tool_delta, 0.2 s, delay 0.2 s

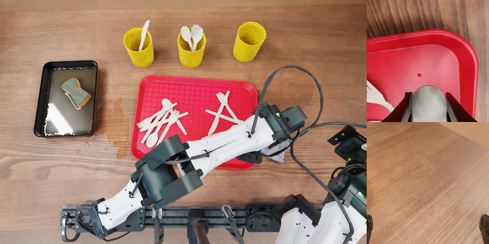R 464 625 145, 57 51 64, 74 1 -67, 95. L 175 728 137, -2 100 -1, -22 -2 -98, 30. Camera 790, -1 96 29, 100 1 0

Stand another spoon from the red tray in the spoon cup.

R500500500500500500500 L498494495500503497470
